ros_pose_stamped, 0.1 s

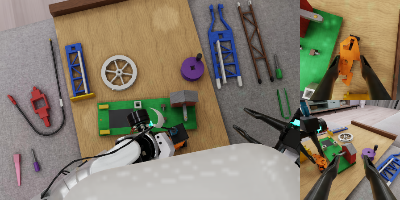R 211 -181 155, 71 67 -21, 70 -72 5, 34. L 200 -34 53, 5 -52 -85, -98 -18 6, 28. Camera 163 17 781, 19 -4 -98, -20 -98 0
right_pose: {position: {x: 0.2108, y: -0.1806, z: 0.1554}, orientation: {x: -0.715, y: -0.308, z: -0.589, w: 0.217}}
right_gripper: {position: 0.0343}
left_pose: {position: {x: 0.2001, y: -0.0337, z: 0.0532}, orientation: {x: 0.745, y: -0.610, z: 0.190, w: 0.194}}
left_gripper: {position: 0.0280}

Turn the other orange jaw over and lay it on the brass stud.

right_pose: {position: {x: 0.2097, y: -0.1815, z: 0.1544}, orientation: {x: -0.721, y: -0.303, z: -0.584, w: 0.218}}
left_pose: {position: {x: 0.1988, y: -0.0336, z: 0.0503}, orientation: {x: 0.741, y: -0.616, z: 0.194, w: 0.186}}
left_gripper: {position: 0.0000}
